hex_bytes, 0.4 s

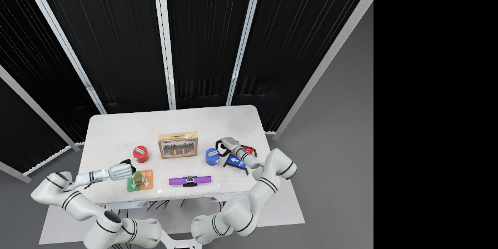R 166 1119 549, -72 65 -22, -35 -7 93, 26, tips -16 97 110, -32 119 134, -29 87 77, -41 86 60, -60 81 54. L -324 1070 445, 7 85 52, 99 -1 -13, 0, tips 13 98 101, 39 103 131, 36 84 80, 49 85 63, 64 81 53. Camera 1233, -1 83 55, 100 1 0

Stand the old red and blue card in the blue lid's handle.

7337606EF4D671D984C8B800800800800800800800800800800800800800800800800800800800800800FFF800800800800800800800800800800800800800800800
